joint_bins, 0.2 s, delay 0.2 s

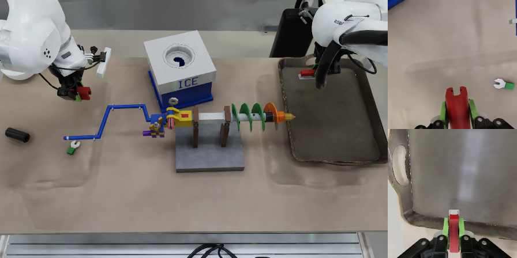R joints 5 13 -5 -108 5 125 82, 628 -388 111, 5 7 -100, -99 -11 -6, 14. L joints -28 3 16 -122 -1 126 82, 541 302 115, 2 -1 -100, -100 3 -2, 31. Camera -13 -7 858, 51 -2 -86, -1 -100 2

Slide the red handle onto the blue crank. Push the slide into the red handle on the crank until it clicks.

133 108 133 112 137 133 126 0 121 120 119 135 131 113 107 1
